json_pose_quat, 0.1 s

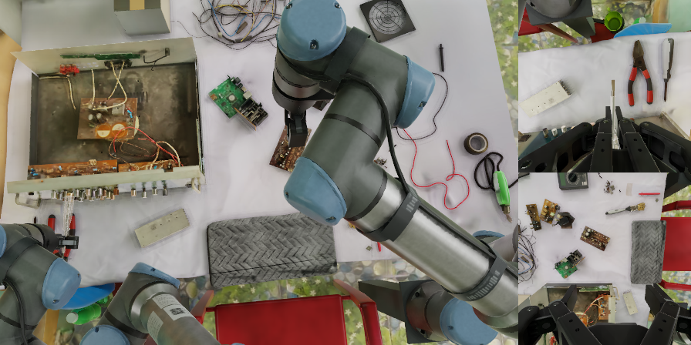R 426 -26 466, 0 0 -100, -100 0 0, 88. L 252 502 193, 6 -1 -100, 12 99 0, 7. Camera 171 52 1222, 20 -2 -98, -8 -100 0
{"right": {"position": [0.426, -0.026, 0.466], "rotation": [0.001, -0.707, 0.707, 0.001], "gripper": 0.088}, "left": {"position": [0.252, 0.502, 0.193], "rotation": [0.032, 0.060, 0.998, -0.002], "gripper": 0.007}}

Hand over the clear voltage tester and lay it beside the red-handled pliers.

{"right": {"position": [0.426, -0.025, 0.466]}, "left": {"position": [0.231, 0.511, 0.166], "rotation": [0.032, 0.007, 0.999, 0.000], "gripper": 0.000}}
